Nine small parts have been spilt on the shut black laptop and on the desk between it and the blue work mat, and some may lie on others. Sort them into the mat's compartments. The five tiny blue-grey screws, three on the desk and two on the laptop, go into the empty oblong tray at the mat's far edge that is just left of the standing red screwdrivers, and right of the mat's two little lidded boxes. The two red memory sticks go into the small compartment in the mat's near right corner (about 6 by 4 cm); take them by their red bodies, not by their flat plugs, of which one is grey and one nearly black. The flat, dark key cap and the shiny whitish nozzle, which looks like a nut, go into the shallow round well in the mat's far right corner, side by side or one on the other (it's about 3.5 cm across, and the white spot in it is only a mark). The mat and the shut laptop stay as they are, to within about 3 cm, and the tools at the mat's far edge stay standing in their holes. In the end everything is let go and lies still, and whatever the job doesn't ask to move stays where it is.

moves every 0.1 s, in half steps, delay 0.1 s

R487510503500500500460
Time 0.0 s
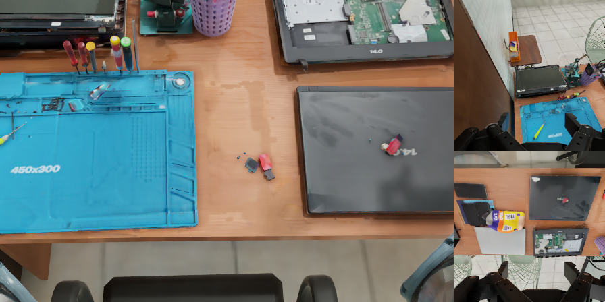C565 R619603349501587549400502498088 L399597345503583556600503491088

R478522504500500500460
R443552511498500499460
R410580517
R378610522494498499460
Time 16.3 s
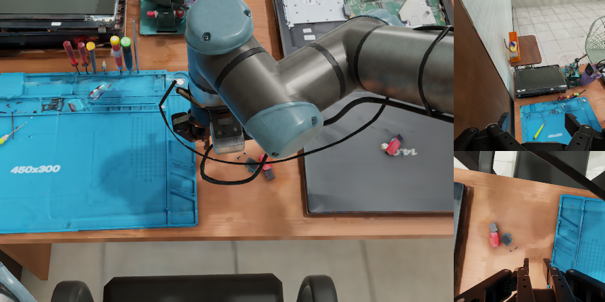C565 R506701346500600502402501480026 L399597345503583556600503491088

R615528469497488501500
R578532480499494502500
R544526489
R523516494
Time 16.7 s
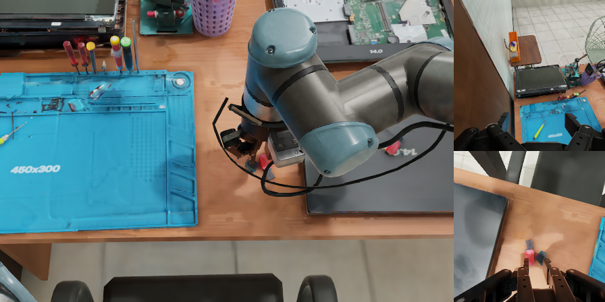C565 R521704342500600500404500473026 L399597345503583556600503491088

R511508497
R504504500
hold
hold
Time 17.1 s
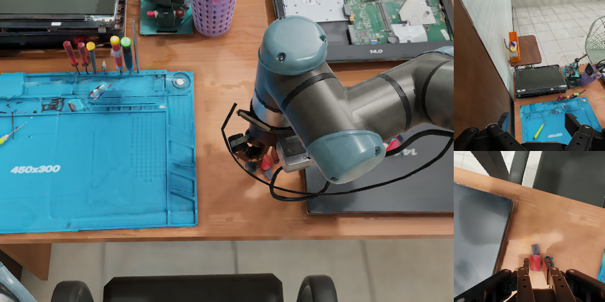C565 R524706341500600500404500472026 L399597345503583556600503491088

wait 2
R500504500
R500512500500502500500
R500514500
R500518500
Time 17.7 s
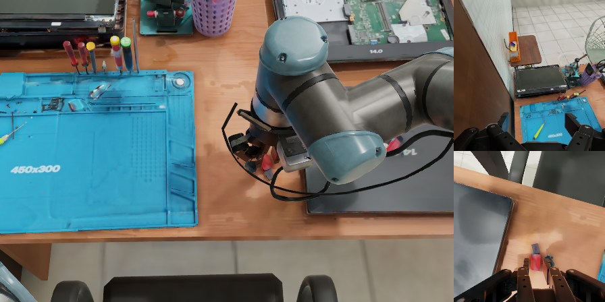C565 R524706341499600500404500472026 L399597345503583556600503491088

R500514500
R500510500
R500506500
R501504498
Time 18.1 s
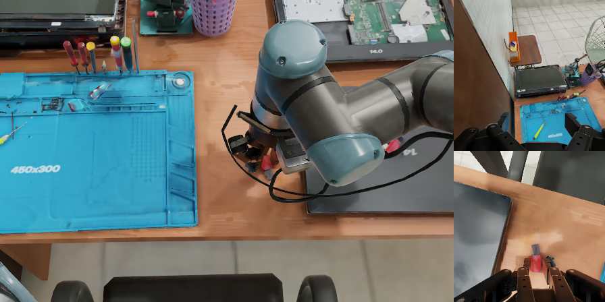C565 R524708341499600500404500473026 L399597345503583556600503491088

hold
hold
R500500500498500499474
R500500500500500500474
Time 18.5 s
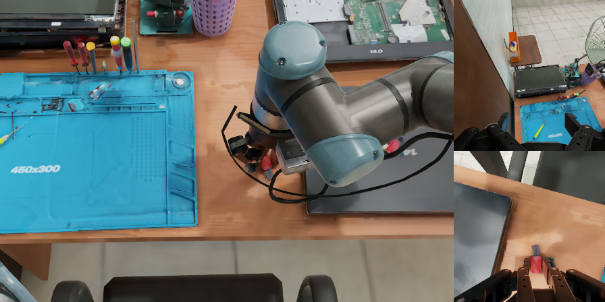C565 R524708341500600500404500473026 L399597345503583556600503491088

R500500500500500500474
hold
R499498502500500500485
R499498502500500500485
